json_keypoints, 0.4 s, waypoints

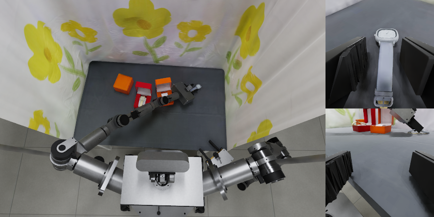R 135 -263 22, 75 64 -14, 65 -76 0, 72. L 522 -192 28, 51 -65 -56, -79 -61 0, 39. Camera -27 -3 1301, 30 1 -95, 3 -100 0
{"right": {"points": [44.8, -339.4, 39.2, 105.5, -227.5, 22.5, 165.1, -297.6, 22.1]}, "left": {"points": [460.9, -113.2, 95.1, 498.9, -209.9, 28.2, 545.5, -173.7, 28.3]}}

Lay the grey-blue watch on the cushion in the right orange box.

{"right": {"points": [44.8, -339.5, 39.3, 105.5, -227.5, 22.5, 165.1, -297.7, 22.1]}, "left": {"points": [459.4, -115.1, 90.1, 498.9, -210.4, 23.1, 542.1, -176.6, 22.7]}}
